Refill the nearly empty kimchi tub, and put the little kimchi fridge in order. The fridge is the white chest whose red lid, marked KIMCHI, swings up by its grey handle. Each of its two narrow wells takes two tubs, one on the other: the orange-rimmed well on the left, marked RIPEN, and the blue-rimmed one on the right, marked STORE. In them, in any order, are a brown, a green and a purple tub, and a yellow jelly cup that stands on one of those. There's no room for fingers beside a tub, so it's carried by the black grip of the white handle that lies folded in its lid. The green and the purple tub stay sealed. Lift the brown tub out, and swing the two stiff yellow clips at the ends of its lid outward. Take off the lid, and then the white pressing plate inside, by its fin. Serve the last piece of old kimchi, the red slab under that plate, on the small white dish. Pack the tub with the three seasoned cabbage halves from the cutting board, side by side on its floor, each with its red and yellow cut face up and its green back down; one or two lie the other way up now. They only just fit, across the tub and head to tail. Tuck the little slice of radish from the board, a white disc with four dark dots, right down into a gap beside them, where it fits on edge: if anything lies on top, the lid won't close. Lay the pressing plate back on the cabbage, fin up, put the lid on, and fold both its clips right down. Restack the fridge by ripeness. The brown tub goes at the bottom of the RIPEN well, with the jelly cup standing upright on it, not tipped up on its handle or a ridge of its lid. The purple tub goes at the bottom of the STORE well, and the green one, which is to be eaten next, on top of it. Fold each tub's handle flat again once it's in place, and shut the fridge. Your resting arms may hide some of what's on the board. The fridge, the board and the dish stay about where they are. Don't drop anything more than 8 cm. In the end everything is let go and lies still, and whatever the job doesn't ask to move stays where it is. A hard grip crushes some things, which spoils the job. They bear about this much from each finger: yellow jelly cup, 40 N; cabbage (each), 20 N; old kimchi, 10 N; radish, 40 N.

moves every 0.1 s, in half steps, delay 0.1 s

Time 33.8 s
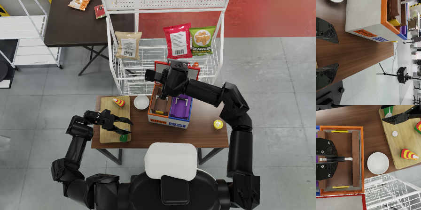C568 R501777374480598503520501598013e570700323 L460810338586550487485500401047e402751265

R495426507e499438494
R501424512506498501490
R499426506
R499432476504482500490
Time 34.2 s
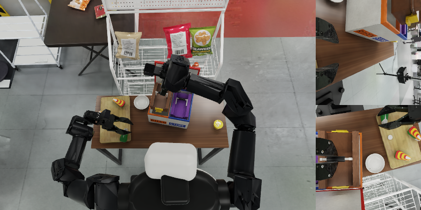C568 R501764374480598503519501598013e570690322 L460810338586550487485500401047e402751265

R498438449504468500490
R500456436502464500490
R498470433502466500490
R498482451504474498490
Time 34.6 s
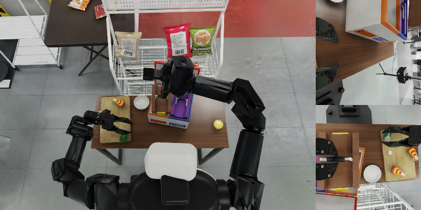C568 R501755363479598499499501600013e577682319 L460810338586550487485500401047e402751265

R498488449504474500490
R497490439502470500490
R496490447502474500490e520480488
R496492447502474500490
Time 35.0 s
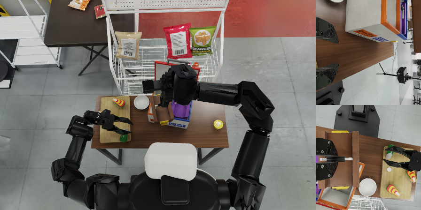C568 R501754350480598495480501598013e582680318 L460810338586550487485500401047e402751265

R499492439502470500490
R499494445502474500490
R497494445504474500490
R495494437504470500490
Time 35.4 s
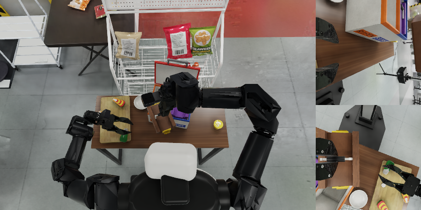C568 R500754338481598491462501592013e586677316 L460810338586550487485500401047e402751265

R497492445502474500490
R496500451502470502490
R496512449502464502490
R499534458500460500490
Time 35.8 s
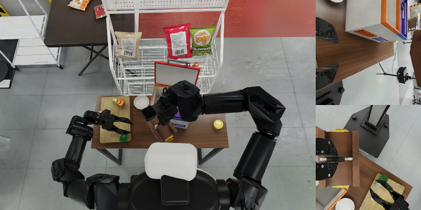C568 R500754326483598488442500582013e588677315 L460810338586550487485500401047e402751265

R499550476502460500490
R503562494500464500490
R503568504498466498490e496548516
R503554510500478498490e494540513
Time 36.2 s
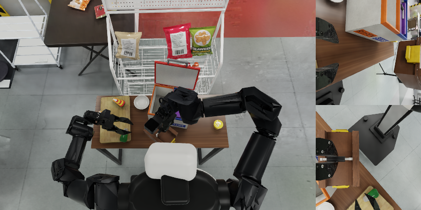C568 R500765322487598484421499562013e589681316 L460810338586550487485500401047e402751265

R499554508498478500490
R496560516500470502490
R500556514500476500490
R503556512498478500490
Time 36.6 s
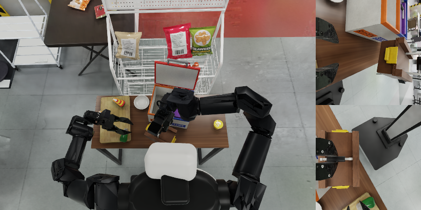C568 R500777324490598482411499546013e587689319 L460810338586550487485500401047e402751265

R500562516500472500490
R502556516500476498490
R501556512500478500490
R498556516500478500490e479546508
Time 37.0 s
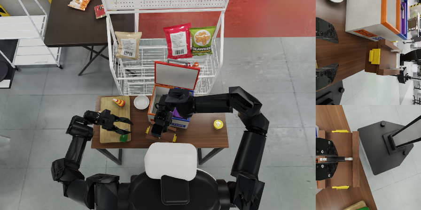C568 R500789327494598480404500528013e583696321 L460810338586550487485500401047e402751265

R501554512498480500490e479546506
R495532507500488502490
R495520505500494500490
R497518506
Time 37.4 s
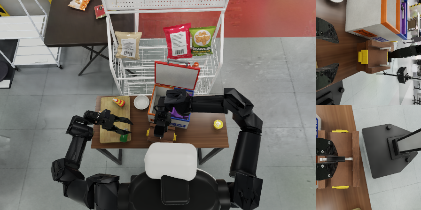C568 R500798329496598479401500517013e580703322 L460810338586550487485500401047e402751265

R498522504
R500520504
R498512502e502518498
R498508504e502518498
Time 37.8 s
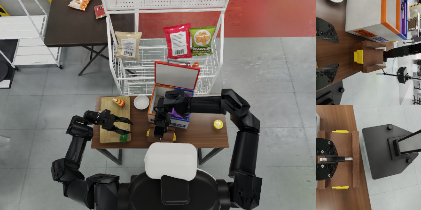C568 R501803329497598479401501516013e579706322 L460810338586550487485500401047e402751265

R494508501
R496508503
R496506503
R498506504
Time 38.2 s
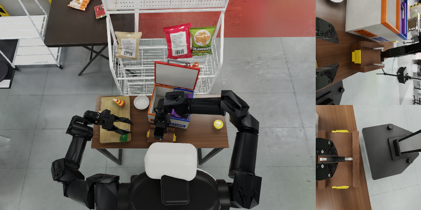C568 R500805329497598479401500516013e579708321 L460810338586550487485500401047e402751265

R498508504
R498506504502498500516
R502504504502498500516
R503502504502500500514e504510498
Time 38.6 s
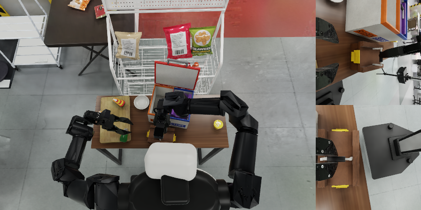C568 R500806329496598479401500515017e578709321 L460810338586550487485500401047e402751265

R502500502500500500507e504508498
hold
R498498502
R500498504
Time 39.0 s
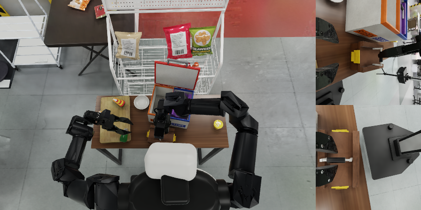C568 R500807329497598479401500515027e579710321 L460810338586550487485500401047e402751265

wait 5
R498470498500502502500 L523516493
R499440494500504502500 L546530485
R498442498 L549530482
R496468479495516509506 L547528481
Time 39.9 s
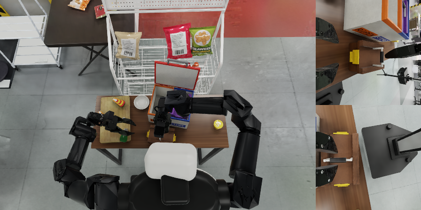C568 R500800329496598479401499517027e582708321 L465814336585550488485501401047e403753264

R499486460488530515506 L553532482
R509498457486532516508 L536522484
R515506459488532519506e576534471 L513508492
R524512469488532517506e579536463
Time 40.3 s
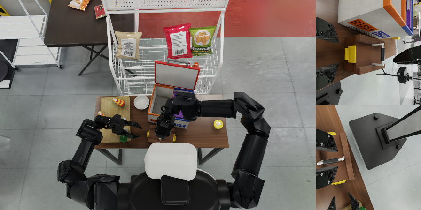C568 R500797323481595475408491537033e593708318 L472818334586550487485500401047e405755263

R528514471486532516500
R533514480486532518500
R536516482486534516500
R540518485486534516500
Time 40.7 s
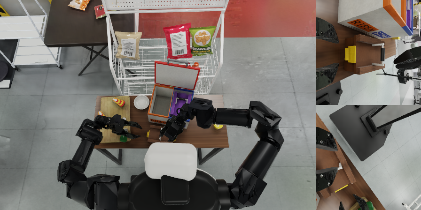C568 R506799319462589474421484559037e608714309 L472818334586550487485500401047e405755263

R540518485486532516500
R542520487486532516505
R540520487486532516505
R542520487486534516505
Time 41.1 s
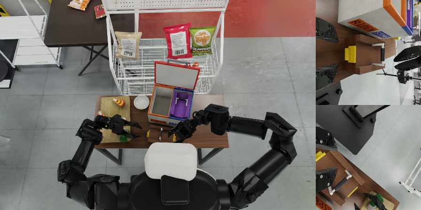C568 R514803318445581477440481578039e622717297 L472818334586550487485500401047e405755263

R542522487486534516500
R540524489484534516500
R537526492484534516500
R534528498486534516500
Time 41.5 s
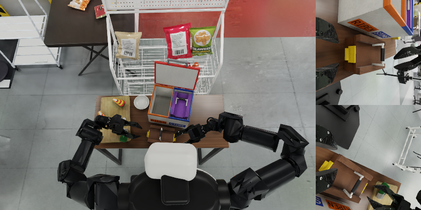C568 R521806317431570486464483592043e630719284 L472818334586550487485500401047e405755263

R532530502486534516500
R525534507484532514500
R521536513484532514500
R510532515488528513500e500526482
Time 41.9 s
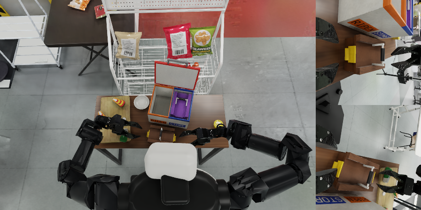C568 R526811319420560498489489599043e633721277 L472818334586550487485500401047e405755263

R507530511491522509500e497526488
R501520512493518509500
R501516510493514507500
R501510506496508503500
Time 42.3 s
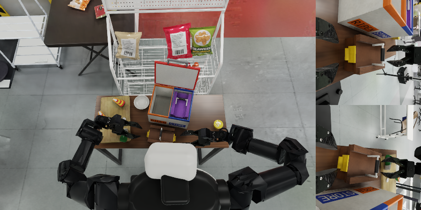C568 R527815322416554507505495600043e633725275 L472818334586550487485500401047e405755263

R501510506498508504500
R499510510495510505500
R501514508495510505500
R501512508496510503500
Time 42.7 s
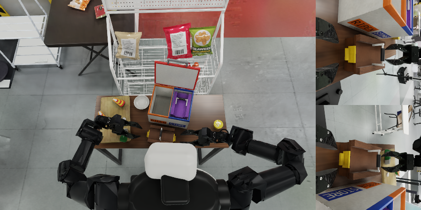C568 R527817324415551511512498599043e632727276 L472818334586550487485500401047e405755263

R502510504496508502500
R500504500
hold
hold
